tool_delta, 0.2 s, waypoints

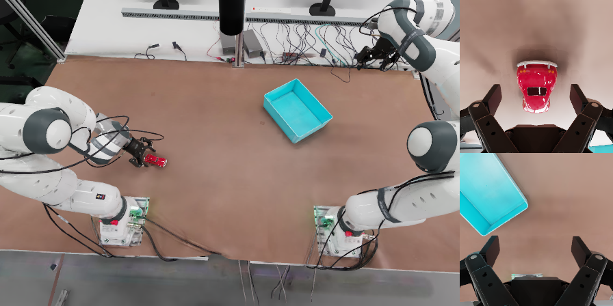R 589 711 695, 2 100 -4, 100 -3 -3, 88. L -408 1102 448, 42 90 -13, 28 1 96, 88. Camera 1127, 1 92 40, 100 -1 0

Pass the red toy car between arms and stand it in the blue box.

L499500500499500500460
